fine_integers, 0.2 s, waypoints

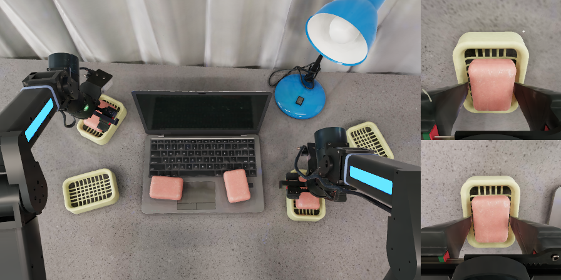R 315 -261 39, 0 0 -100, 8 100 0, 61. L 532 269 36, 20 -12 -97, 48 88 -1, 61. Camera 152 -3 844, 36 -2 -93, -2 -100 2
31545,-26053,3861,-1288,-31371,-49,6147,53246,26870,3629,7194,28214,-963,6087

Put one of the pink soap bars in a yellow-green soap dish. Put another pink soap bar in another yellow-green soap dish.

31519,-25908,5433,-1239,-31364,-48,6074,53128,26857,5010,7096,28294,-942,6062
